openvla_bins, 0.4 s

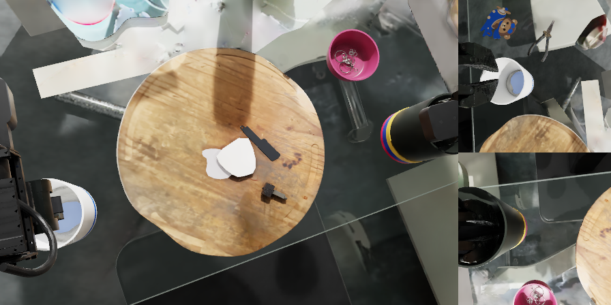R 353 -44 845, -16 11 98, -25 -97 7, 14. L -257 82 634, -24 14 96, 95 -18 27, 14. Camera 867, 15 -12 -98

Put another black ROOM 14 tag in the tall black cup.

124 132 157 128 128 128 0 128 128 128 128 128 128 37
